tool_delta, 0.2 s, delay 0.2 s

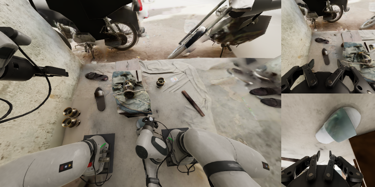R 134 751 86, 31 77 56, -90 5 43, 40. L -371 315 228, -3 87 49, 100 1 6, 89. Camera 864, 4 91 41, 100 -5 0

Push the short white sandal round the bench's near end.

R501503498500500501499
